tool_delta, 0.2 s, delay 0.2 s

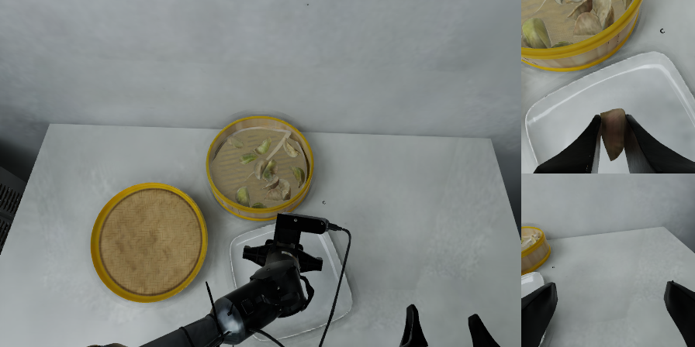R 306 616 23, 11 26 96, 99 8 -13, 102. L 42 683 157, 7 89 46, 99 1 -16, 19. Camera 777, 0 90 43, 100 1 0

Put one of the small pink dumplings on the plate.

R500500500 L472507542495499507495
